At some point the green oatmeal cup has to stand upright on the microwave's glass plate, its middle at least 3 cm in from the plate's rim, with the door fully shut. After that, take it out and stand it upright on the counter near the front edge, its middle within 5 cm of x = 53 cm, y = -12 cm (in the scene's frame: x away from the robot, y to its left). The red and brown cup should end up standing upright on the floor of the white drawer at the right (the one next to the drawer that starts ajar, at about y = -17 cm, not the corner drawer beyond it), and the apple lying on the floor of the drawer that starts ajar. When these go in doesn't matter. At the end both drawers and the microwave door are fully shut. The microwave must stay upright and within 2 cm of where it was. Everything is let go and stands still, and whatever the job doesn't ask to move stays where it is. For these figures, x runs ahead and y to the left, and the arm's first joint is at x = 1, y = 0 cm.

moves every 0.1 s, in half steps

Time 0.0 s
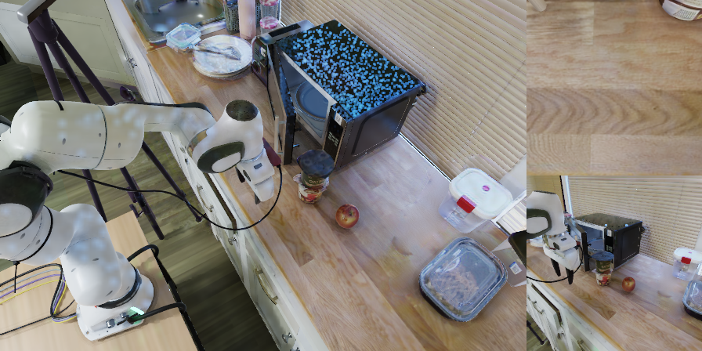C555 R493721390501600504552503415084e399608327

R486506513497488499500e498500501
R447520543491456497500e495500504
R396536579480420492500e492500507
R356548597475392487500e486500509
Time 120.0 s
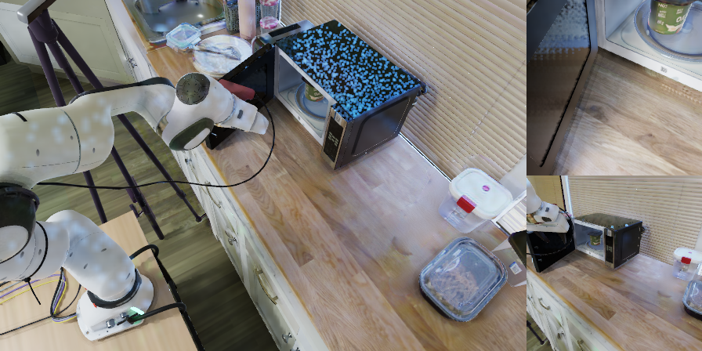C555 R489691430524583550590500457083e396609315

hold
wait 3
Re501500502
R503504501501498502500e503500503
R503508503501496504500e507498508
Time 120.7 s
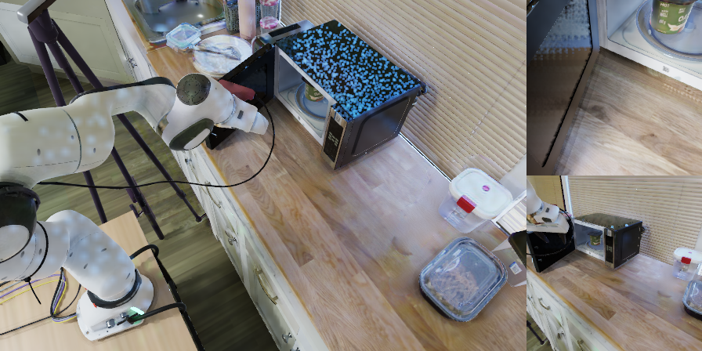C555 R489692430523583551590501457083e396609315

R506512504502494506500e511496513
R508514506502494506500e513496519
R510518505502492506500e514496523
R511522507503492508500e517496526
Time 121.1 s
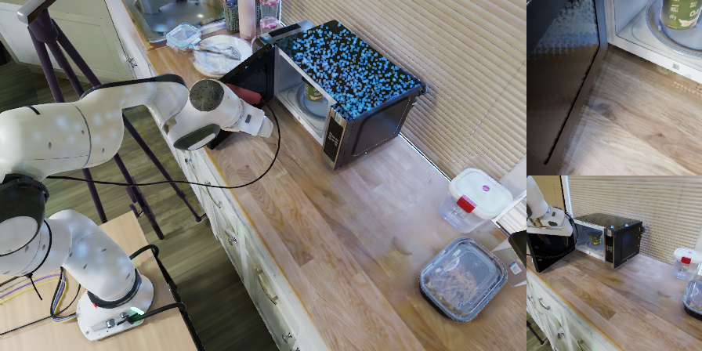C555 R490696431517583553592505461083e399608319

R510524511505490509500e520496529
R511524515507488508500e523496530
R512524517511488507500e524498532
R513524519513490506500e526498533
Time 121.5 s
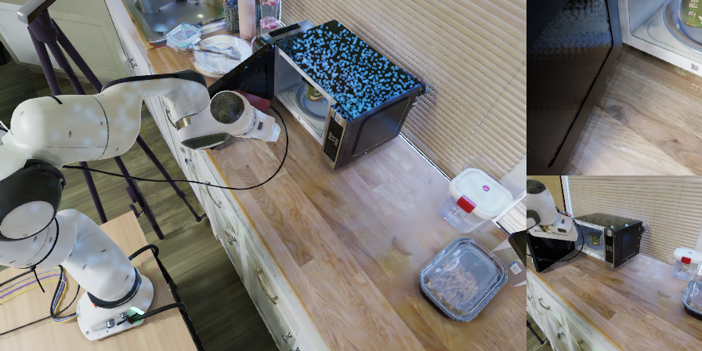C555 R492701434508581559594513469083e404608325

R513524521515490506500e529500535
R517524524516490505500e531502536
R520522527520490504500e534502537
R522520528522490501500e534504537
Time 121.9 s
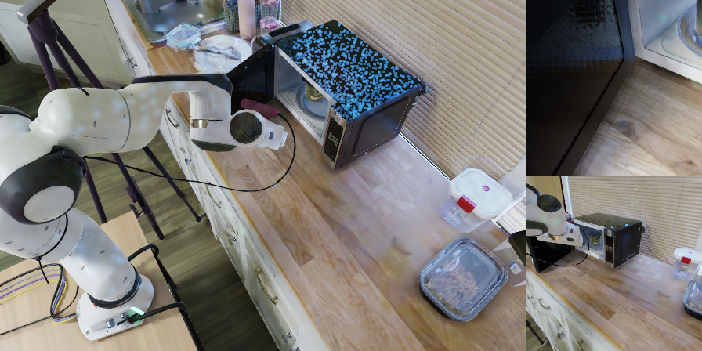C555 R496706439502573568596519477083e410608332

R525518530523492499500e535506535
R529516530521496495500e535508535
R534516531523498492500e534510533
R535514528523500492500e534510533
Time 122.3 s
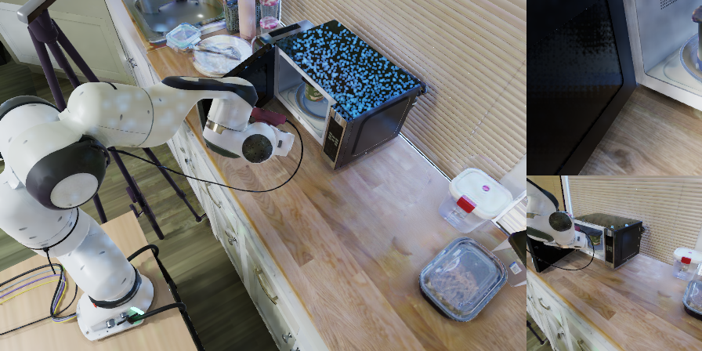C555 R502710445502561579597519483083e417610339

R541510526524500490500e536512530
R544510523523502488500e535512528
R544508523521506487500e532514527
R544510519518508485500e531514523
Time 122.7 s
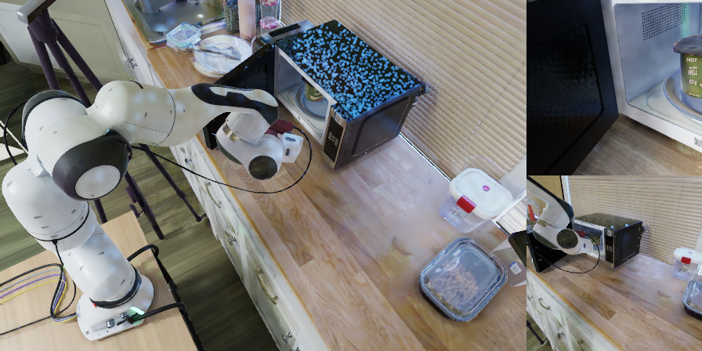C555 R510712449510548587598513482083e424613345

R543508515516508486500e528514520
R542506511516508486500e527514518
R541506509512508485500e525512517
R537504509510508486500e522512514
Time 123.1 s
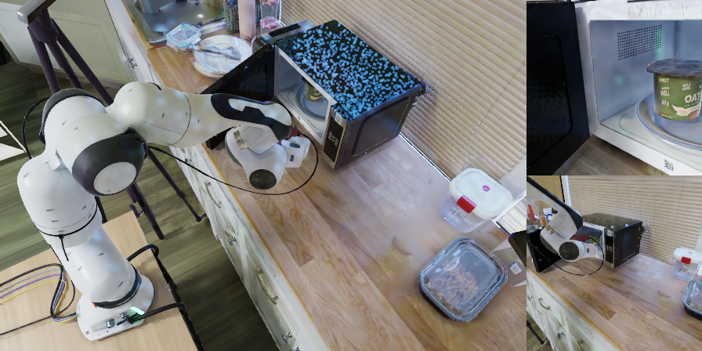C555 R519714451519538590597505477083e429615348

R532504506509508489500e518510511
R525504504508506491500e516508509
R518502502504504494500e511506507
R511498502e506504504
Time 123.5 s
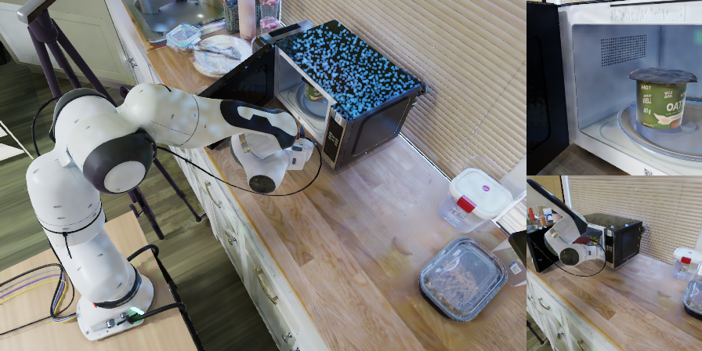C555 R523715452525534591596501473083e432617350

R506498500e503502501
hold
hold
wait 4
R504504530502504499500
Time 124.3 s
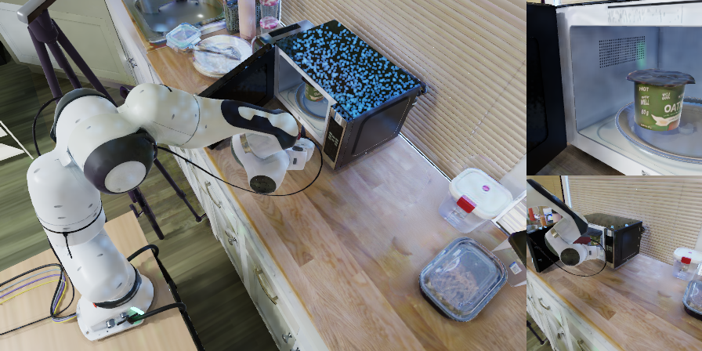C555 R524715452525533591596501473083e433617351

R507510559502506499500
R509518577499506498500
R512518572499506498500
R516510566502508499500
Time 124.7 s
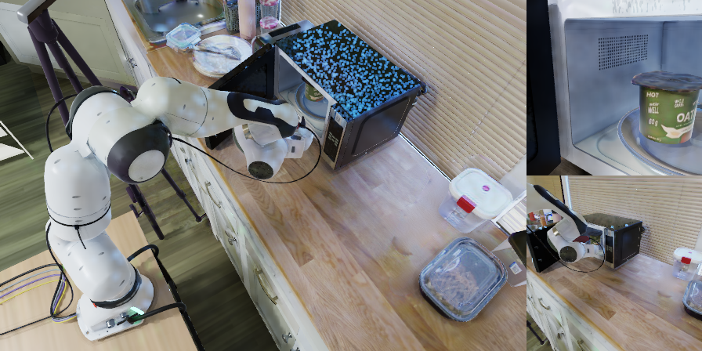C555 R526718467529532590595500469083e436622359

R512512568500508500500
R517514568500508500500
R526512565500510500500
R531512561500510500500
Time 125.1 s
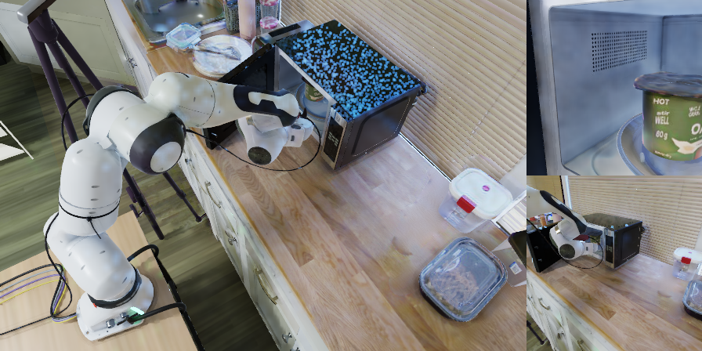C555 R530721480534531589593500464083e440629368

R539510559500512500500
R546506556500514500500
R553506552499514498500
R553508550499510498500
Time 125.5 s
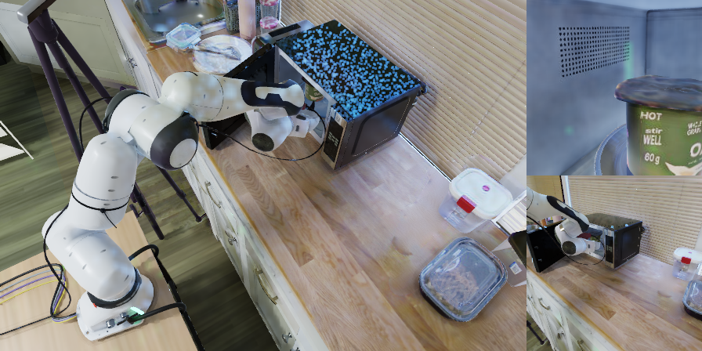C555 R539723492541531586590500457083e445638376

R549508547500510500500
R548508537501506502500
R542506532
R523502518
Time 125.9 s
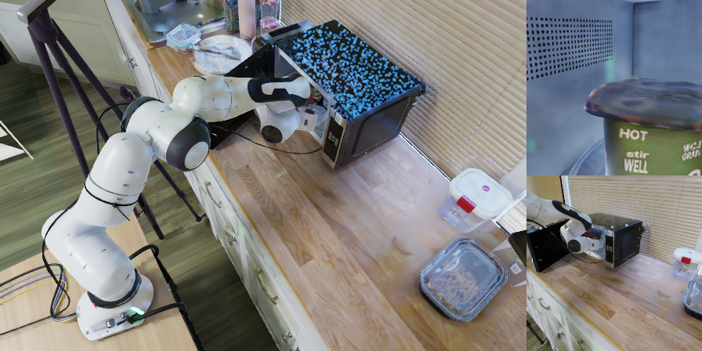C555 R548724499544531584589500454083e448648382

R514500516
R509500520
R510500518
R510504516
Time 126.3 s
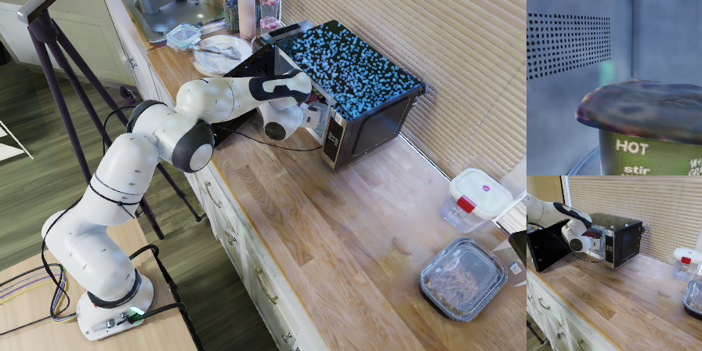C555 R550725502544531584589500454083e450653384

R507500515
R510498518
R504502513
R505500509
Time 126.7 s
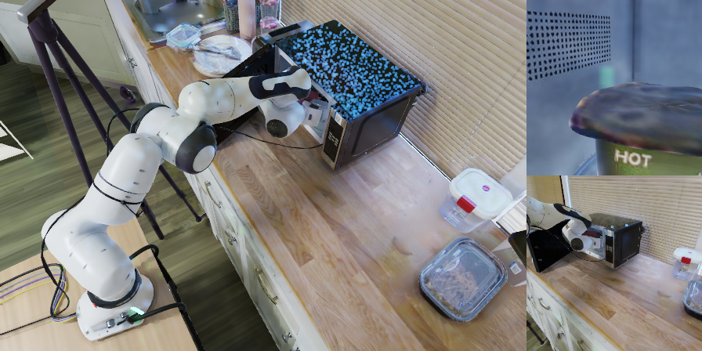C555 R551725505544531584589500454083e450657386

R505500509
R506500513
R507502515
R505500509
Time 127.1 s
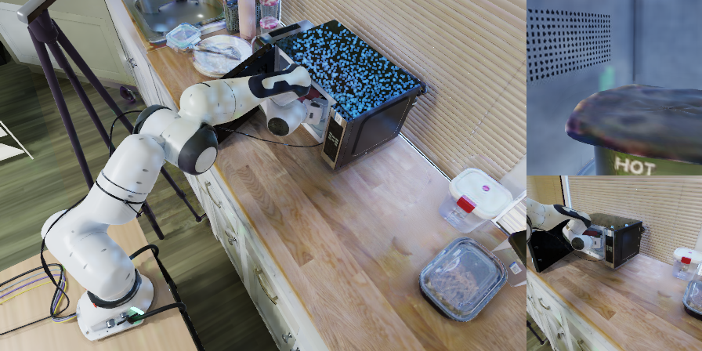C555 R552725507544531584589500454083e451659387

R503498503
hold
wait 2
R500498500498500501494
R500498500498500501494
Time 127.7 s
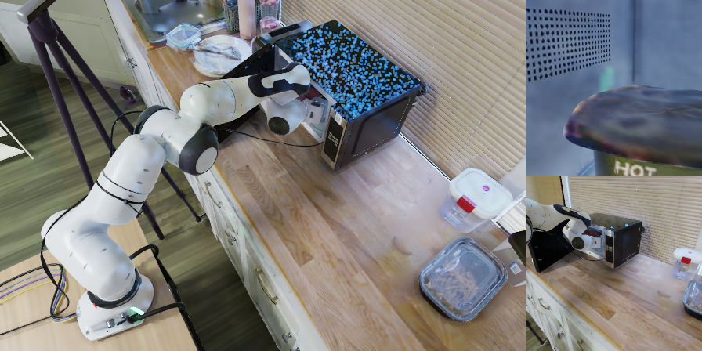C555 R552725508544532584589500454083e451660388

R500498500500500500488
R500500500502500499494
R500500500500500500488
R500500500500500500494
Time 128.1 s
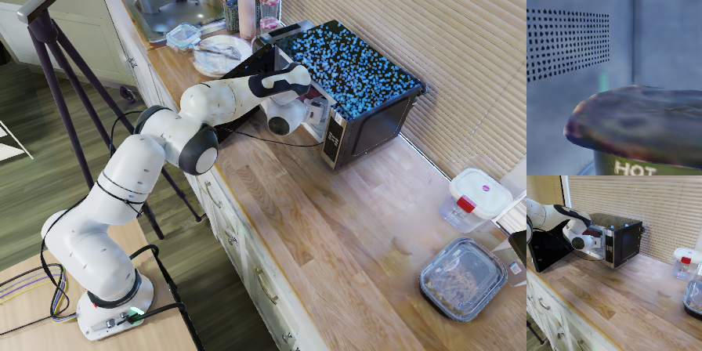C555 R553725507544531584589500454082e451660387

R498498501500500500494
R490490495500500500494
R481480487500498500504
R463478477500496500500
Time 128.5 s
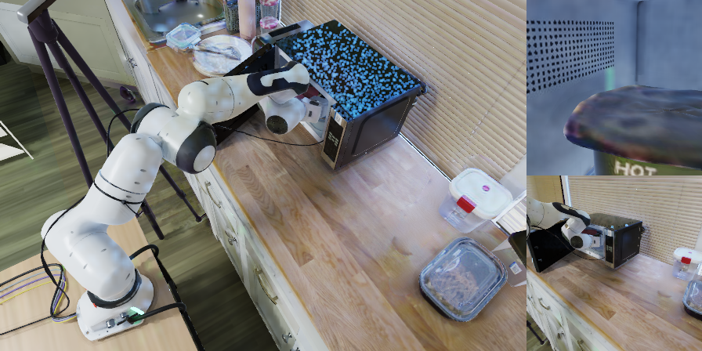C555 R550723506543531585589500454082e449655386

R451486468500494500500
R444496460500490500500
R443494456502488499500
R444490453502488499500
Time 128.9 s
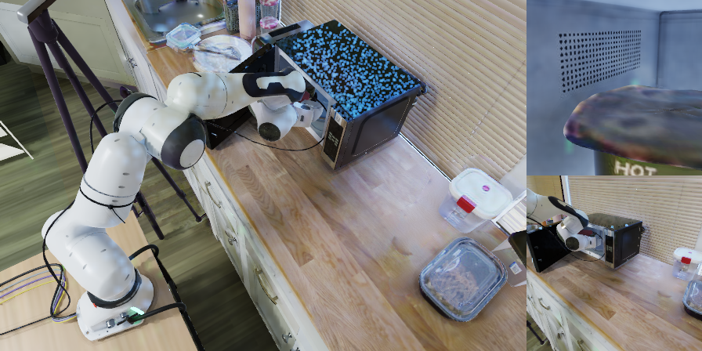C555 R539721498537531587592500461082e446642379

R446492446500490500500
R453494442500492500500
R457496441501492502500
R462498439503492501500
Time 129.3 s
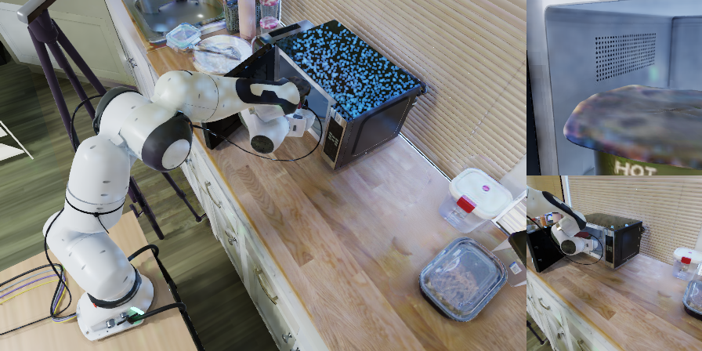C555 R530720487532531589594500466082e441631370

R466498436500494500500
R469498434500496500500
R479498431
R487498430
